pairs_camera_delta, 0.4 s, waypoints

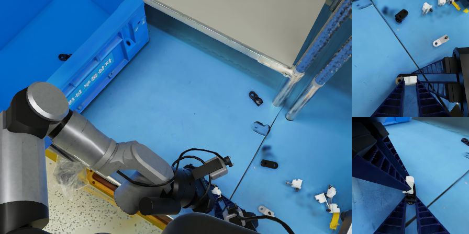R 114 216 1103, -34 -65 68, 92 -38 11, 18. L 101 191 1076, 62 17 77, 39 78 -49, 21. Camera 1132, 0 -27 -96

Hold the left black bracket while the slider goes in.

R: position x=+0 y=+1 z=+1 rotation rx=-0.1 ry=+0.0 rz=+0.1 grip=-18 | L: position x=+5 y=+0 z=+4 rotation rx=+0.1 ry=+0.0 rz=+0.0 grip=-21
